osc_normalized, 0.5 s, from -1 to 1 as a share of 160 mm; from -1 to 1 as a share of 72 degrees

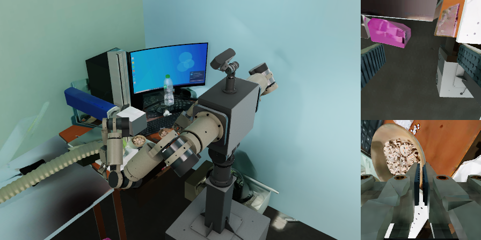R 394 -69 64, 49 16 -86, -82 -26 -52, 3. L 392 457 133, 4 1 -100, 2 -100 -1, 76. Camera -587 1207 1271, 48 -67 -56, -81 -59 0

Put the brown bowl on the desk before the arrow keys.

[-0.095, -0.637, -0.003, -0.005, 0.000, -0.202, 1.00, 0.000, 0.000, 0.000, 0.000, 0.000, 0.000, -1.00]
